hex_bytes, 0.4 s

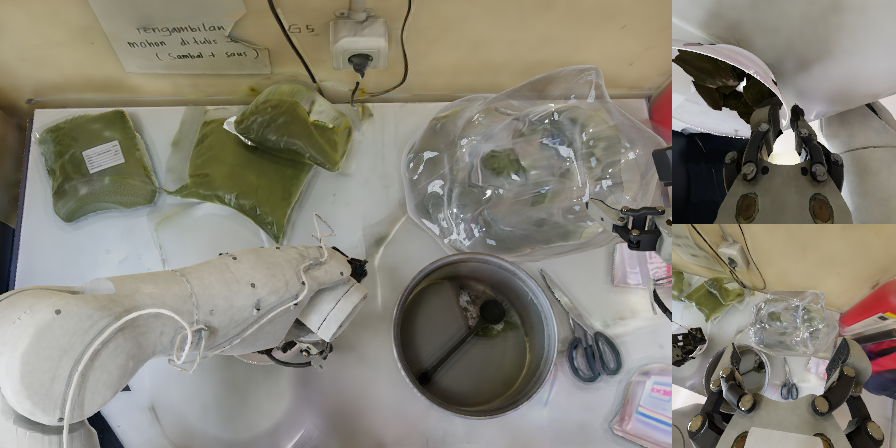R 346 725 241, -26 59 77, 95 1 31, 120. L -53 1011 85, -12 98 -16, 79 0 -62, 10. Camera 1090, 0 97 26, 100 0 0

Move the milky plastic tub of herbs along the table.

8008008008008008000008157FE868800800800FFF
